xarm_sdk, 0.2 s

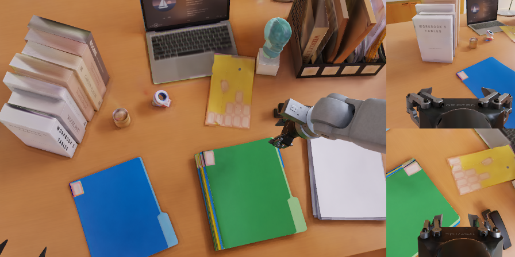R 477 -246 131, 28 21 -94, 80 -59 11, 54. L 304 465 169, 76 -30 -57, -37 -93 -2, 102. Camera 107 72 1251, 36 -8 -93, -21 -98 0
right.set_servo_cartesian([476.8, -245.6, 131.3, 173.4, -19.7, 55.9])
right.set_gripper_position(448)
left.set_servo_cartesian([304.5, 465.2, 169.0, -178.2, -54.9, -23.5])
left.set_gripper_position(850)

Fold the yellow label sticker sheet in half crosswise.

right.set_servo_cartesian([508.4, -213.8, 117.6, 174.9, -13.1, 61.1])
right.set_gripper_position(349)
left.set_gripper_position(845)
